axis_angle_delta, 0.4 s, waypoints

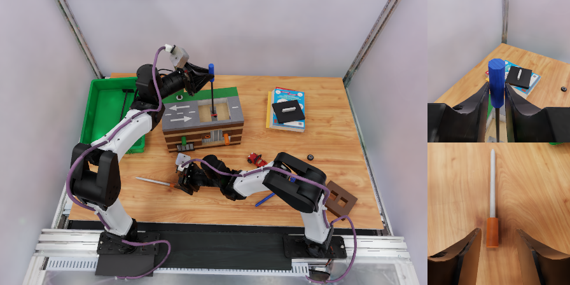R 210 156 51, 18 92 -35, 98 -19 0, 42. L 447 47 343, 50 -86 14, -87 -50 1, 15. Camera -164 19 960, 51 1 -86, 2 -100 0

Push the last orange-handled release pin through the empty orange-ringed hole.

right position: -0.2 1.5 -3.4; rotation: -0.99 0.11 -0.10 1.2; gripper: 4.2
left gripper: 0.0
